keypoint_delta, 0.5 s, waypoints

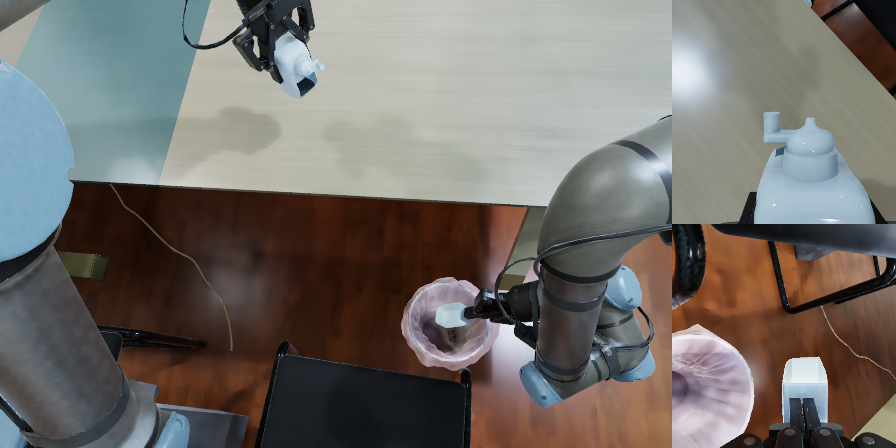R 205 1028 232, -69 72 2, -69 -67 28, 4. L -126 615 563, 18 97 -18, -70 0 -71, 60. Camera 765, -8 91 40, 100 8 0

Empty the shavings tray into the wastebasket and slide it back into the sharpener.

R479333496497496507502501495 L500500499528500529472500473
